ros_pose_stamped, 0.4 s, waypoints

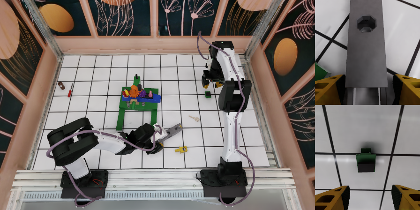R 448 -299 80, -14 -2 -99, 5 -100 1, 47. L 177 -16 13, 33 -59 -74, -87 -49 0, 51. Camera -167 -5 967, 49 -1 -87, -1 -100 1
right_pose: {position: {x: 0.4480, y: -0.2989, z: 0.0799}, orientation: {x: 0.997, y: 0.025, z: -0.070, w: 0.008}}
right_gripper: {position: 0.0472}
left_pose: {position: {x: 0.1771, y: -0.0165, z: 0.0128}, orientation: {x: 0.806, y: -0.470, z: 0.310, w: 0.183}}
left_gripper: {position: 0.0511}

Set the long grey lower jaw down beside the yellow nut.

right_pose: {position: {x: 0.4477, y: -0.2988, z: 0.0792}, orientation: {x: 0.997, y: 0.024, z: -0.067, w: 0.003}}
right_gripper: {position: 0.0486}
left_pose: {position: {x: 0.1889, y: -0.0346, z: 0.0168}, orientation: {x: 0.802, y: -0.461, z: 0.326, w: 0.195}}
left_gripper: {position: 0.0518}
